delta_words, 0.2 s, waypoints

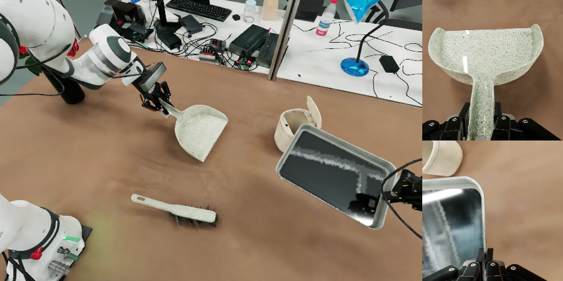R 426 532 191, -30 93 22, 76 38 -52, 6. L -174 687 611, 55 79 -26, -47 4 -88, 29. Camera 798, 0 83 56, 100 0 0

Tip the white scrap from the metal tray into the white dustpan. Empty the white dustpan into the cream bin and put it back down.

R right 0 close 6 L right 3 down 29 near 15 tipnear 3 cw 1 tipright 1 close 28
